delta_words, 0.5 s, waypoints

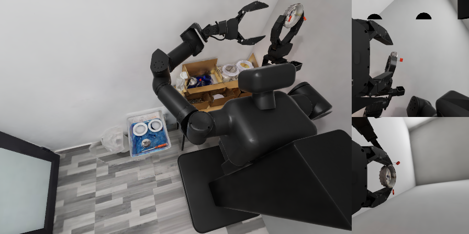R 470 277 654, -18 -95 25, 92 -7 39, 82. L 385 301 637, 94 -30 -15, 19 85 -49, 98. Camera 885, 0 86 51, 100 0 0

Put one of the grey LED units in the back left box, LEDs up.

R right 3 away 3 tipaway 8 cw 45 tipright 12 close 18 L tipaway 0 close 1
